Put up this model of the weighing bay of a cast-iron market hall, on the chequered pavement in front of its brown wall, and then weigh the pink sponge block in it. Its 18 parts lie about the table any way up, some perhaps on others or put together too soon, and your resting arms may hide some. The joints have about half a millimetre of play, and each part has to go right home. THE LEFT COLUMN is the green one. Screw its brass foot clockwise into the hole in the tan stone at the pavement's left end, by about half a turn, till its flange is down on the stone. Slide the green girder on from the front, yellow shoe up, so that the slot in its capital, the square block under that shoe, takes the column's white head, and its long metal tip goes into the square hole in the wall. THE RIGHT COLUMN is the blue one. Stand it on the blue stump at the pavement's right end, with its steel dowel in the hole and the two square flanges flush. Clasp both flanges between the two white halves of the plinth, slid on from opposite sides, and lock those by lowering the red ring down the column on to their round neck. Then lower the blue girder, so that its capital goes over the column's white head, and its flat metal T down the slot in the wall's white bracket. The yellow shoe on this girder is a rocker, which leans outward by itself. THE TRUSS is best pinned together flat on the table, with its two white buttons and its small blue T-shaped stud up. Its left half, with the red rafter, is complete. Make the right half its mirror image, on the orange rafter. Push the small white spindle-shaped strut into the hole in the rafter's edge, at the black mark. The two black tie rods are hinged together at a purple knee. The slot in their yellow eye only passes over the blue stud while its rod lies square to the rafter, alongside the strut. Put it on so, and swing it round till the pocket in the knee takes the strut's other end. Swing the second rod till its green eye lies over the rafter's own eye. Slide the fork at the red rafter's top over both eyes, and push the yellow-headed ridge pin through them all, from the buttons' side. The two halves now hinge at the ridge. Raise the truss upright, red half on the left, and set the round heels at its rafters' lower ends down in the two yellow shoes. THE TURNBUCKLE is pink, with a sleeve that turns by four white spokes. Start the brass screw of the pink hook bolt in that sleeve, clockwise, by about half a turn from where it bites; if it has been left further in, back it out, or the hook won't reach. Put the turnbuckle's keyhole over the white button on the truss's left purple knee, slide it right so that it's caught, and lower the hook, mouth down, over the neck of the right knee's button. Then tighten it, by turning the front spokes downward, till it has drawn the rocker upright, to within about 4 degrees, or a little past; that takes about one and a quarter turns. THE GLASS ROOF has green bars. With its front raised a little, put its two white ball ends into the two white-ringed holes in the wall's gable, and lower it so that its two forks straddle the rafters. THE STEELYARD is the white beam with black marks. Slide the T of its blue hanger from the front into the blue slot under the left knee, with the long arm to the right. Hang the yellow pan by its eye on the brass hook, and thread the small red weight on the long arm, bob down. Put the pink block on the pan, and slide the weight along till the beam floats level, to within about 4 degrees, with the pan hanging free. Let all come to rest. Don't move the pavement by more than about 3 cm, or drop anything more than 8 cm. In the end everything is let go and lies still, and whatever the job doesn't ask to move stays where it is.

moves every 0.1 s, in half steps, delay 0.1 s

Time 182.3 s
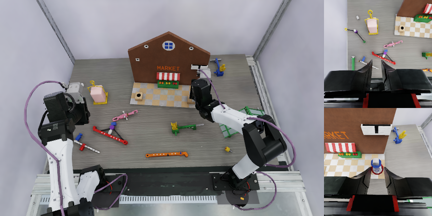C560 R541708400509540591600499490040 L415682354501565576600499500025

R496530506
R495536504
R495534504
R495528504
R497530503
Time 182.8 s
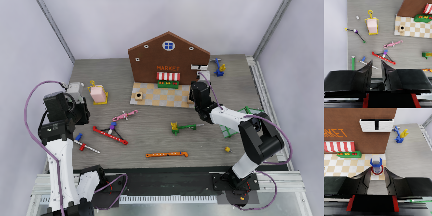C560 R541712400509538592600501490040 L415682354501565576600499500025

R496530501
R496528501
R498532501
R498532501
R498532501
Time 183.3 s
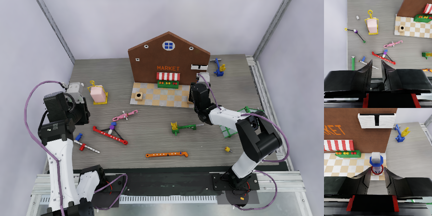C560 R541715400509538592600501490040 L415682354501565576600499500025

R496526499
R496520499
R497516499
R498516501
R500518500
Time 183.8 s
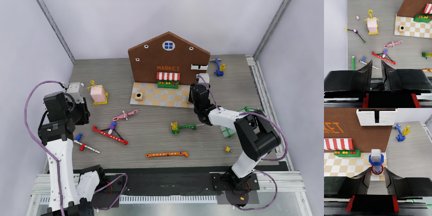C560 R541716401508537592600501490040 L415682354501565576600499500025

R497518499
R497518499
R497518499
R499518498
R499518498
R497516499
R497514499
R497514499
R499514498
R499512498
R499512498
R497512499
R497512499
R497512499
R499512498
R499512498
R500512500
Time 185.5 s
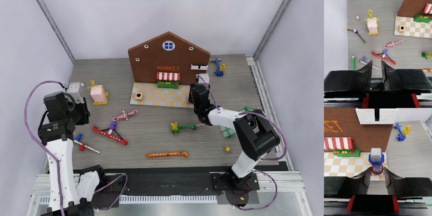C560 R541717400509538592600501490040 L415682354501565576600499500025

R500510500
R499510498
R497508499
R497506499
R500508500
R500506500
R500506500
R497508499
R497506499
R499506498
R500506500
R500508500
R497506499
R497510499
R500512500
R503514501
R503516501
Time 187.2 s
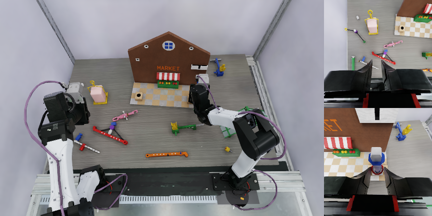C560 R541718401509538592600500490040 L415682354501565576600499500025

R500514500
R498510501
R498508501
R497506499
R497508499
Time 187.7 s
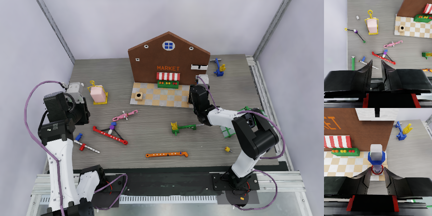C560 R541719400509538592600500491040 L415682354501565576600499500025

R497508499
R498508501
R500508500
R497508499
R497508499
R497508499
R500508500
R500508500
R499506498
R499506498
R497506499
R498504501
R498504501
R498506501
R498508501
R498510501
R497512499
R499514498
R497514499
R498512501
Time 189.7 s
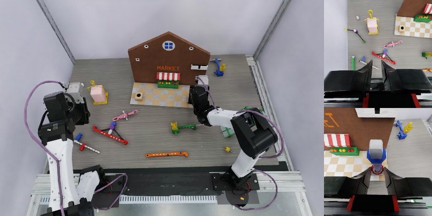C560 R541720400509539592600500491040 L415682354501565576600499500025

R498510501
R498508501
R498508501
R498508501
R497506499
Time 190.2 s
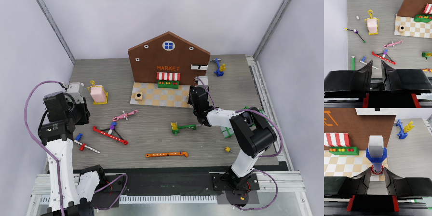C560 R541721401509538592600500491040 L415682354501565576600499500025

R499506498
R499506498
R499506498
R499506498
R499506498
R499506498
R499506498
R499506498
R499504498
R499502498500500500514
R500500500500500500512
R500500500500500500512
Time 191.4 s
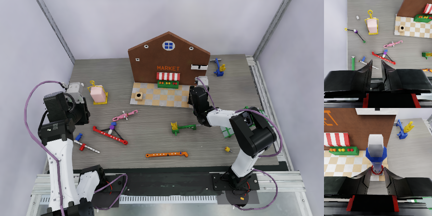C560 R541721400509538592600500491045 L415682354501565576600499500025

hold
hold
hold
hold
R498496501
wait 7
R498476480
R495454459
R498434442
R498418429
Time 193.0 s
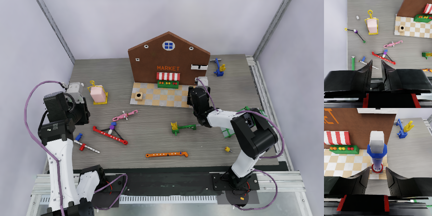C560 R540719398508538592600499492051 L415682354501565576600499500025

R506446448
R514484464493506498500
R517516480490506495500
R514524485490506495500
R511516488493506498500
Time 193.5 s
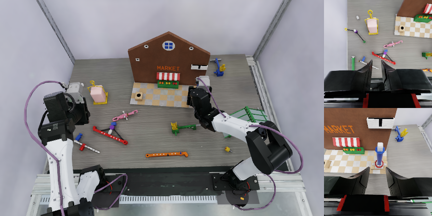C560 R539709392506536593600501493051 L415682354501565576600499500025

R511514490495506497500
R510512493496504499500
R510510493496504499500
R510510493
R508510491
R506510492
R506510492
R508510493
R508510493
R508510493
R506510492
R506510492
R506510492
R516476465
R527444439497502499500
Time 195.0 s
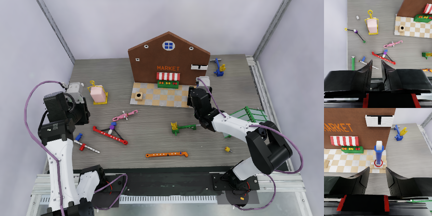C560 R539709391507537593600500492051 L415682354501565576600499500025

R552430452502498499500
R572432477509496501500
R568468497503494497500
R568512522498490492500
R551522540498482494500
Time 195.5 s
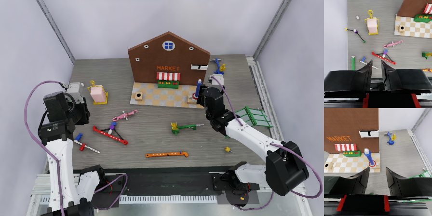C560 R550697386508532594599503490051 L415682354501565576600499500025

R549520554503480497500
R548516564508478499500
R542510566511476501500
R539502567515476501500
R539496569517476501500
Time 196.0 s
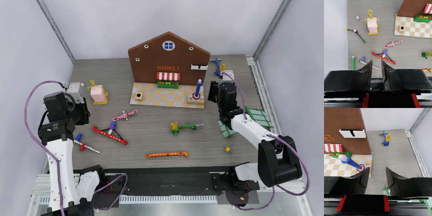C560 R564704396506535594600501493051 L415682354501565576600499500025

R538492574517476501500
R541484575519476500500
R539478582521476501500
R535472590525476500500
R531476589525478500500
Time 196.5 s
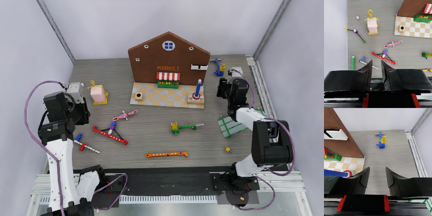C560 R576711406500534594600502499051 L415682354501565576600499500025

R524488589523480499500
R518496589523482499500
R516500587520484498500
R512506589520486498500
R510506585520488498500
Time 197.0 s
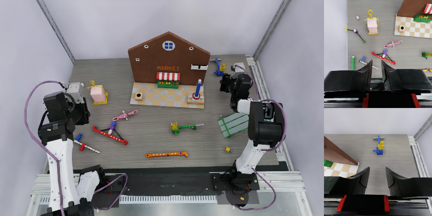C560 R581718421494531595600503505051 L415682354501565576600499500025

R509504579520490498500
R506502570518492498500
R504496560516494497500
R504488551516494497500
R503482541516494497500
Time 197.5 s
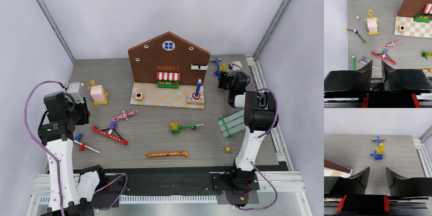C560 R583727432492529596600503508051 L415682354501565576600499500025

R501482535514494498500
R500484532512494498500
R500484532512494498500
R499486530512494498500
R497486530512494498500
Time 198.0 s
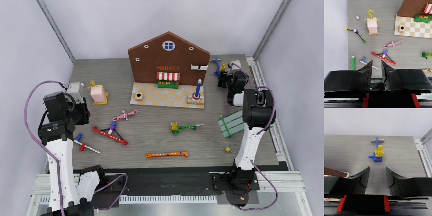C560 R583729435492527596600503508051 L415682354501565576600499500025

R497486530512494498500
R497482528512494498500
R497476522512494498500
R495474518510494499500
R495472518510494499500
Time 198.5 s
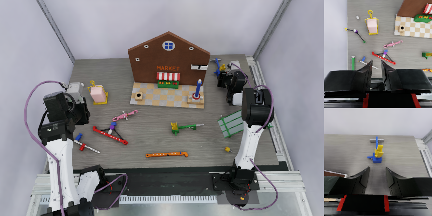C560 R583731437492527596600503508051 L415682354501565576600499500026

R495472518510494499500
R495472518510494499500
R495474516510494499500
R495476516510494499500
R496478514510494499500
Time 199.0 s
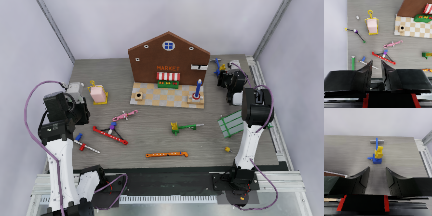C560 R583730438492526596600503508051 L415682354501565576600499500026

R495484510508494498500
R497486509506496498500
R497486509506496498500
R497486509506496498500
R497486509506496498500
R497486509506496498500
R497486509506496498500
R497486509506496498500
R496488508506496500500
R497492505
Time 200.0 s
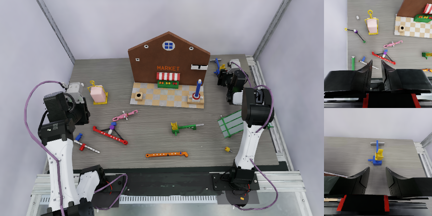C560 R583728439491524597600502509051 L415682354501565576600499500026

R499498503
hold
hold
hold
R499510511501500497500
R498518520
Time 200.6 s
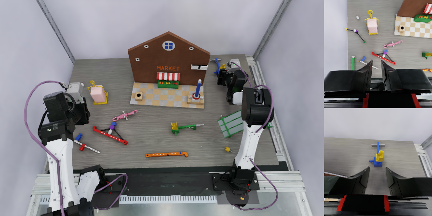C560 R582728440489522597599502510051 L415682354501565576600499500026

R498520520
R497520516499500496500
R496516514
R496508514
R496510514
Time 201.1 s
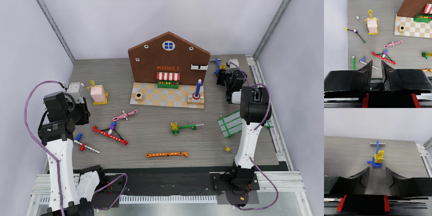C560 R583732443489522597599501511051 L415682354501565576600499500026

R495512512
R495510510
R495510510
R493510511
R493508511
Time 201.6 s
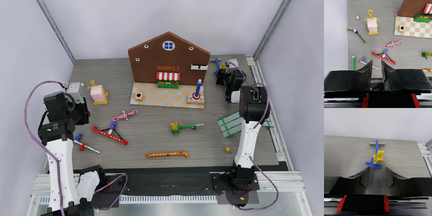C560 R583734445489523597599500511051 L415682354501565576600499500026

R494504506
R492502502
R494500502
R494500502
R494500502
R494500502
R494500502
R496500501
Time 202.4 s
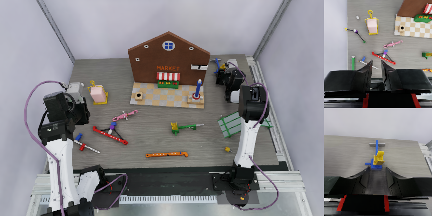C560 R583735446489523597599500511051 L415682354501565576600499500026

hold
hold
R504500501
R504500501
R504500501
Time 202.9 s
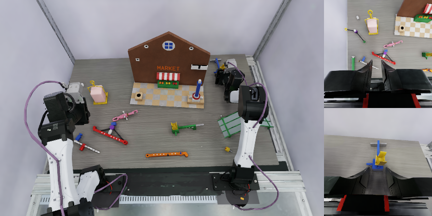C560 R582735446489523597599500512051 L415682354501565576600499500026

hold
hold
hold
hold
R499500498500500500460
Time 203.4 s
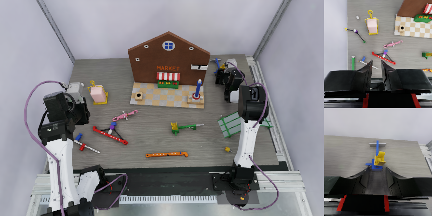C560 R582735446490522597599500510051 L415682354501565576600499500026

R499500498500500500460
R499500498500500500460
R499500498500500500468
R499502498500500500468
R499500498500500500468
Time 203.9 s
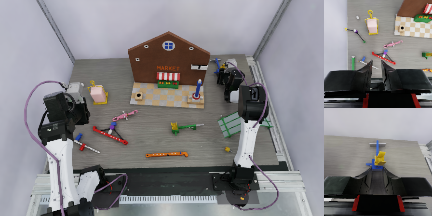C560 R582735446490522597599500510033 L415682354501565576600499500026

R499462498
R499424498
R498390488
R497360478
R495368453
R493400427506500500490
R491452408
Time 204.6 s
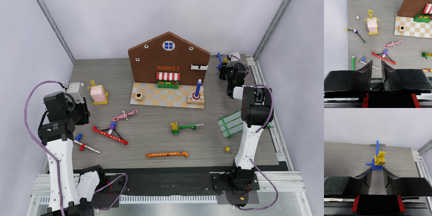C560 R582719443490522597599500510033 L415682354501565576600499500026

R493486401
R494482403
R495462411508500499490
R496442415515500500490
R497434419516500499490
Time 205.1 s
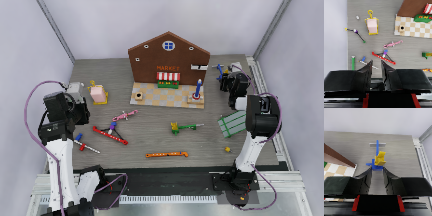C560 R580722424490530595599501510033 L415682354501565576600499500026

R497442419516500499490
R495452413513500500490
R493458412510500499490
R491460413510500499490
R487454414510502499490
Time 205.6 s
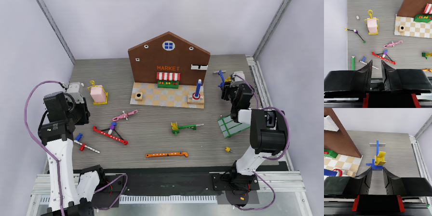C560 R579717407490527596599501510033 L415682354501565576600499500026

R483456413508504499490
R481462416504504501490
R473466416499504503490
R471472417495506504490
R469480417491508505490
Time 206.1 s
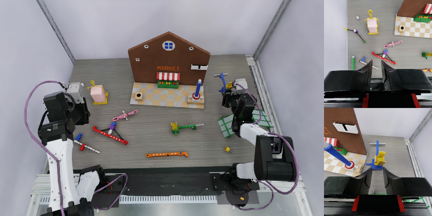C560 R575707393491520598600498509033 L415682354501565576600499500026

R459476410487510506490
R454474403483514506490
R448472397481518506490
R452470398478520505490
R461462403478526505490
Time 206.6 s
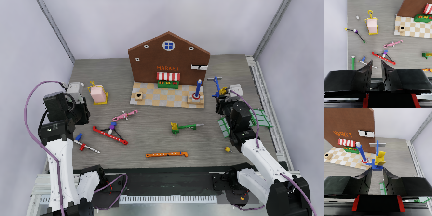C560 R561695377490519598599500510033 L415682354501565576600499500026

R468456407480528502490
R473454408482532502490
R477454409483534499490
R480452450484536497490
R485448492486538496490
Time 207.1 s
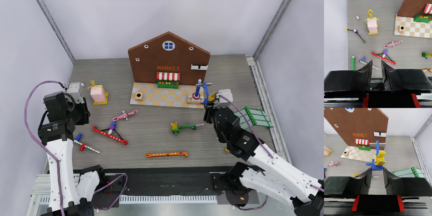C560 R544680359490524596600504509033 L415682354501565576600499500026

R504470545490536495490
R516490568492528494490
R521502571494518496490
R517486579501512502490
R497476587504502505490
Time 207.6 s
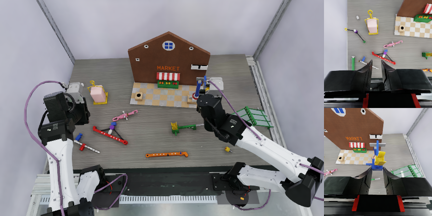C560 R542676368509531595600499491033 L415682354501565576600499500026

R488476588504498505490
R489476590504496505490
R486476588504494505490
R489474583504494507490
R492476561504494507490
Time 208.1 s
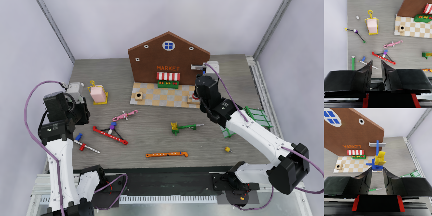C560 R541675385511532594599499489033 L415682354501565576600499500026

R493488549506494504490
R495496537506496504490
R497500537506496504490
R499506530504498505490
R502506520504498505490
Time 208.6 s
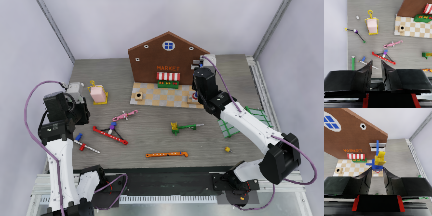C560 R540677393509532594600499491033 L415682354501565576600499500026

R502504514506498504490
R503504510504498505490
R506514506
R508524504
R508532504
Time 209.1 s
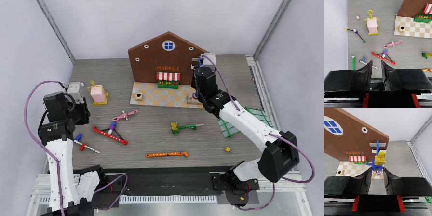C560 R539677395508530595600501491033 L415682354501565576600499500026

R508532504
R508526504
R509518503
R509512501
R509512501
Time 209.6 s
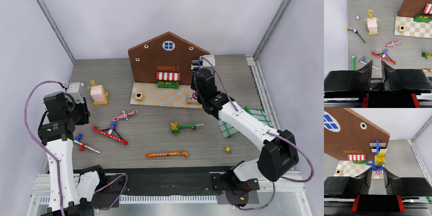C560 R539679396508530595600501491033 L415682354501565576600499500026

R509512501
R509512501
R508514499
R508514499
R509514501
R511514501
R510514499
R510514499
R508514499
R508514499
R508514499
R508514499
R508514499
R508512499
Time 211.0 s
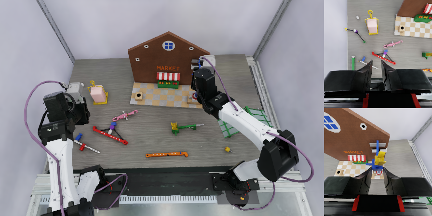C560 R539680396508530595600501491033 L415682354501565576600499500026

R506506500
hold
R500494500
R499494498
R499494498
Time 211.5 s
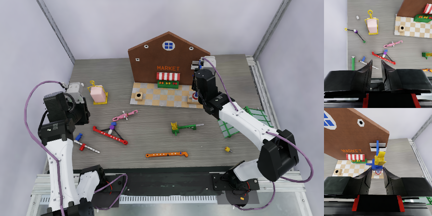C560 R540682396508531595600501492033 L415682354501565576600499500026

R500494500
R501498502
R501502504
R502506506
R502510506501502502490
R502514506
R501514508
R502512506
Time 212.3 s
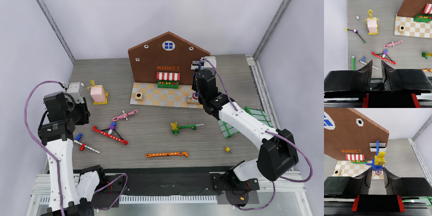C560 R540683397508531595600502491033 L415682354501565576600499500026

R499506504
hold
hold
hold
hold
